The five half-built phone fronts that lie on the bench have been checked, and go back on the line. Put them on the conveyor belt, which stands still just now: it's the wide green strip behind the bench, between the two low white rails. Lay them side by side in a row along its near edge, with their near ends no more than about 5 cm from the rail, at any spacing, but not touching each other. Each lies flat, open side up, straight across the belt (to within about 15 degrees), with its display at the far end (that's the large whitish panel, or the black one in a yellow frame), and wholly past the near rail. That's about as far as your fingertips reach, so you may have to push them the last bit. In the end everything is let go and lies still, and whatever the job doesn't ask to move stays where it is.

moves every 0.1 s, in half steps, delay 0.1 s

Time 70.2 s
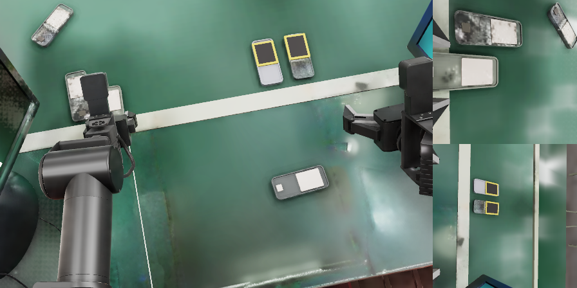C570 R568721351484566573598500522106e639682254 L445776363488575565598500518059e454702251

L507514463522500505460e480538427
L506516471510502503460e473514460
L497504492505502505467
L501502496502500500485
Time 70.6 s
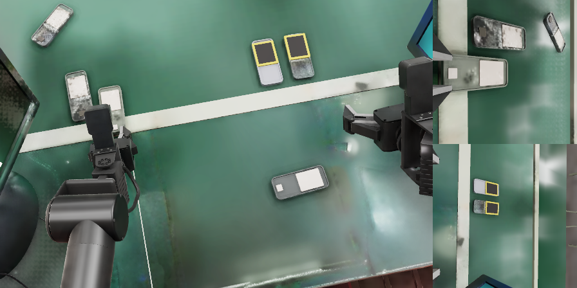C570 R568721351484566573598500522106e639682254 L446778358486567573598500518020e452709239

L501500508500500500494
L500500516
L501494524
L500494526
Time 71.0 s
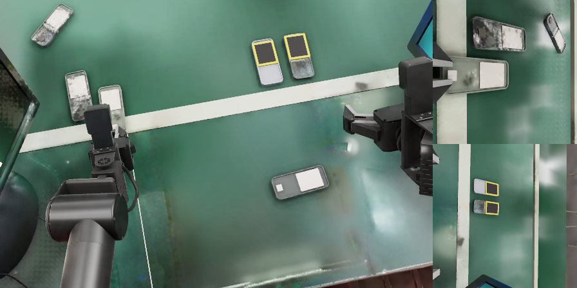C570 R568721351484566573598500522106e639682254 L445779360486567573598500518015e451708241

L498494526e488480531
L499494524e486478530
L493494525
L495496525
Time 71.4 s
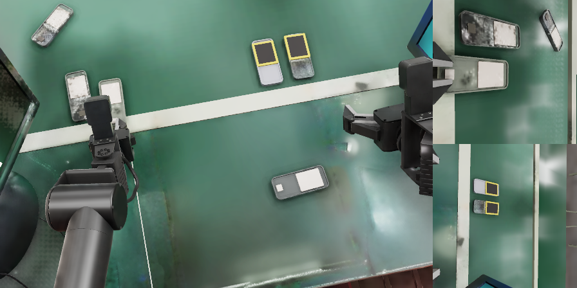C570 R568721351484566573598500522106e639682254 L445779365486567573598500518015e451704247

L499496524
L499496524
L502496514
L502498512
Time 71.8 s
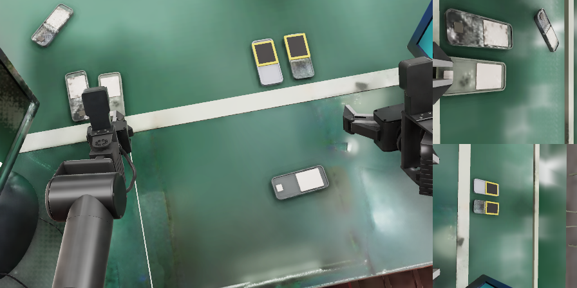C570 R568721351484566573598500522106e639682254 L444778369486567573598500518015e452701252

L502498514e497482522
L502498514e497480524
L497500508
L499498508
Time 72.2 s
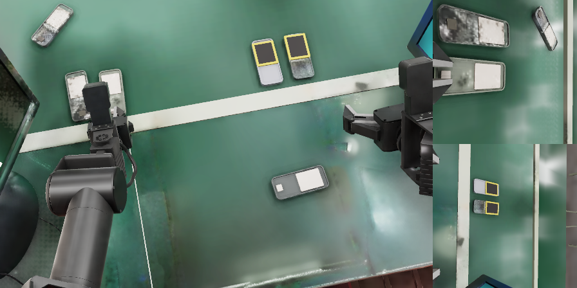C570 R568721351484566573598500522106e639682254 L444778370486567573598500518014e452698256

L502496512
L504494515
L502496512
L503496508
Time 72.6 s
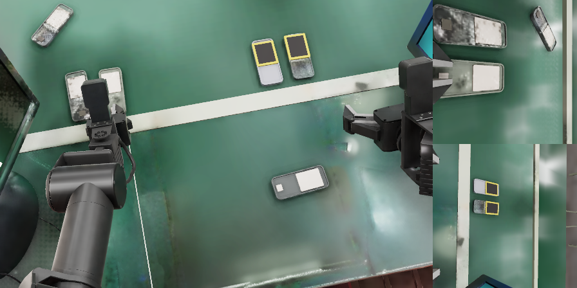C570 R568721351484566573598500522106e639682254 L443778372486567573598500518014e453696258

L503498505
L504498503
hold
hold
